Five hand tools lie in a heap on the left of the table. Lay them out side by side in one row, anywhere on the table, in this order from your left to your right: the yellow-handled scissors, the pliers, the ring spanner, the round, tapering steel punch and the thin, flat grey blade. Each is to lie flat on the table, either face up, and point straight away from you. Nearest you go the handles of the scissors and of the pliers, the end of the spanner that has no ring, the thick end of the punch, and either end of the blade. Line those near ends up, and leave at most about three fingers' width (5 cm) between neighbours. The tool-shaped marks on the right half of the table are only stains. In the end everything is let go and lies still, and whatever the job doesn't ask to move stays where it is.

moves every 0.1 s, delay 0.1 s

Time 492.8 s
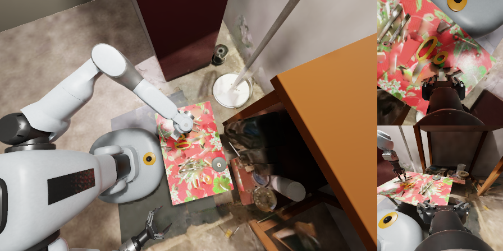C581 R467694157571558539549499413102e324654127 L489723282501600505421498561037e426603325

L500500500500500500463
L500500500500500500463
L500500500500500500474
L500500500500500500475
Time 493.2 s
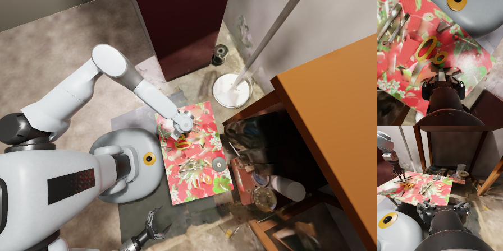C581 R467694157571558539549499413102e324654127 L489723282501600505421498561026e426602325

L500500500500500500475
L500500500500500500475
L500493500
L500487500
L501473499
L501463498e494477503
L503474497
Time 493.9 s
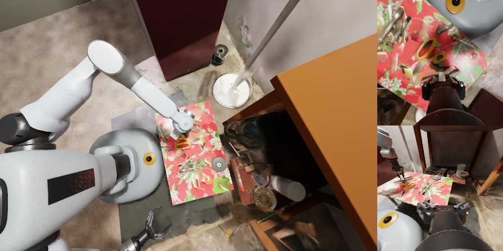C581 R467694157571558539549499413102e324654127 L489714283500600505421497561026e425599326

L501491499
L497501500
L498501499
L498500499
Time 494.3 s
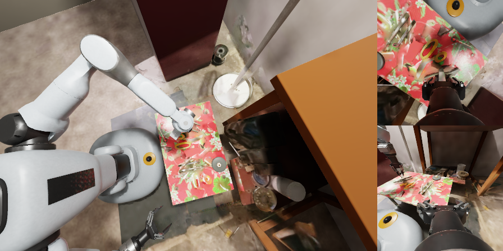C581 R467694157571558539549499413102e324654127 L490712282501600505421498561026e424596326

hold
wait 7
L500500485499504500490
L500501470497508500490
L500501461496510499490
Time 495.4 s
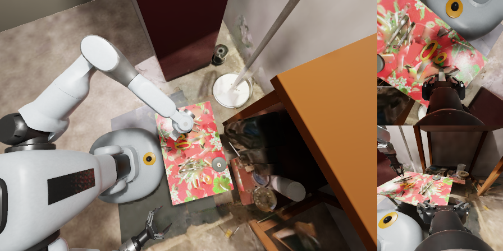C581 R467694157571558539549499413102e324654127 L490712277501600503424498565026e426596325

L500500474497506499490
L500500475497506500490
L501500468496508499490
L501500460495509499490
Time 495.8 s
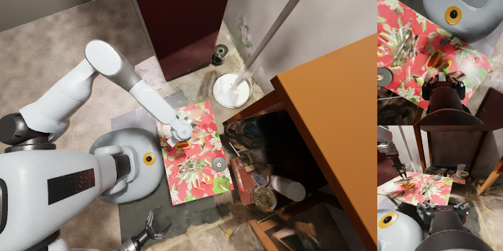C581 R467694157571558539549499413102e324654127 L489712267501600499430502572026e428597322

L500500475497506499490
L501500475497506499490
L501500468497507499490
L501500460496509498490
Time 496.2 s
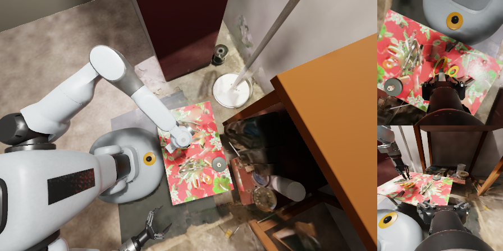C581 R467694157571558539549499413102e324654127 L489713256502600494438506578026e431598319

L501499474497506499490
L500500476497505499490
L501500468496507498490
L500500461496509498490
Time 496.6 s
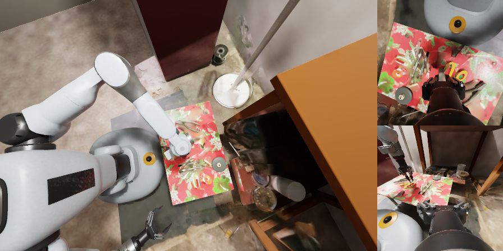C581 R467694157571558539549499413102e324654127 L489713242503599488447512584026e435599314

L501500474498506499490
L502500475497506499490
L503500469496507498490
L501500462496508497490
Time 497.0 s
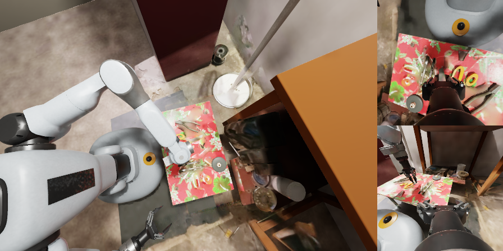C581 R467694157571558539549499413102e324654127 L489713230503599484457516589026e438601309

L501499474497506498490
L501499475497506499490
L503500469497507498490
L501500461496508497490
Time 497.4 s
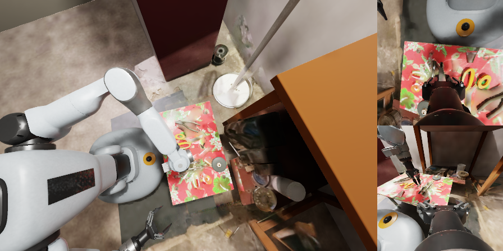C581 R467694157571558539549499413102e324654127 L489713218504598479467521592026e441602304

L501499475497505498490
L502501476497505498490
L503502469497507497490
L500502466496507498490
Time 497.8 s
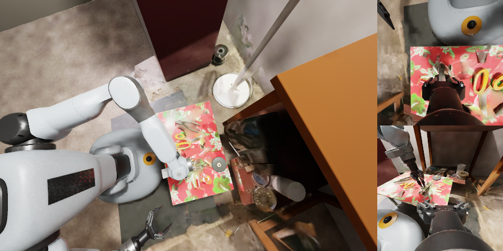C581 R467694157571558539549499413102e324654127 L489714208505597476475525593026e444604299

L501501478497504498490
L503508489
L502513492499501499490
L500515493
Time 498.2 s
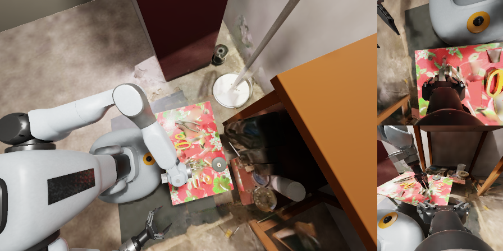C581 R467694157571558539549499413102e324654127 L489717199506596472481529594026e446607294

L501512496500501500490
L501509496
L502505497
L501505499
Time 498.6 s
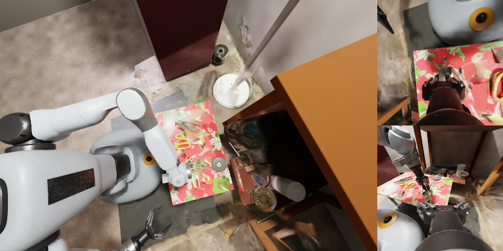C581 R467694157571558539549499413102e324654127 L489720198505596472482529594026e446610292

L502506499
L501507500
L501507499
L501506499
